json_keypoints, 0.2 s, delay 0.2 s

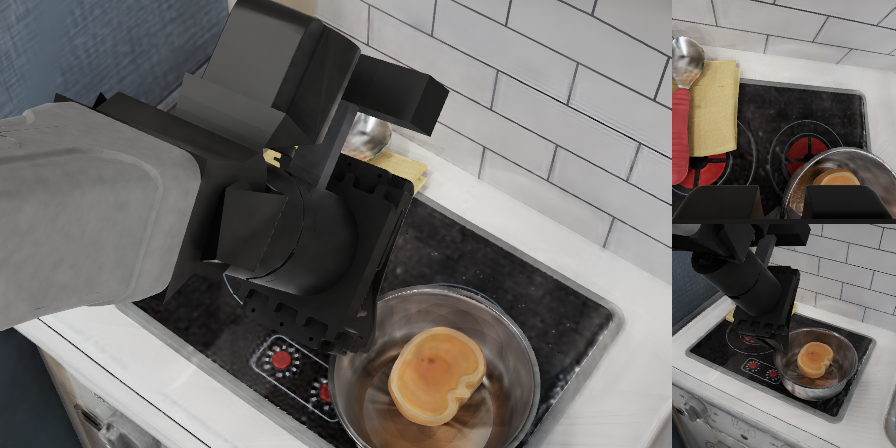R 359 7 36, 55 -18 -82, 2 -97 23, 5. Camera 102 -170 596, 46 34 -82, 60 -80 0
{"arm": {"points": [294.0, 28.9, 134.2, 359.3, 18.9, 33.3, 359.7, -5.0, 38.9]}}

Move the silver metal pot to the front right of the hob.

{"arm": {"points": [294.7, 29.0, 133.9, 360.8, 16.9, 34.0, 361.1, -2.5, 38.5]}}
